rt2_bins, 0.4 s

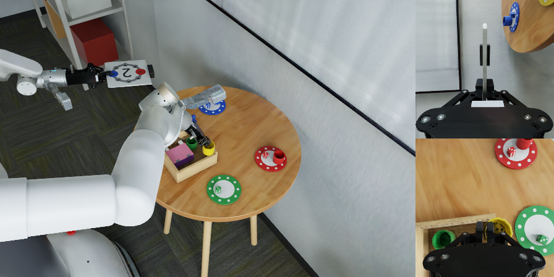R 587 -28 111, 54 -5 -84, -8 -100 0, 5. L 426 375 149, 96 -25 -9, -9 2 -100, 4. Camera 223 -614 911, 35 56 -75, 86 -51 2

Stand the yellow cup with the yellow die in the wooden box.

0 124 140 120 128 128 141 255 128 128 128 128 128 128 255
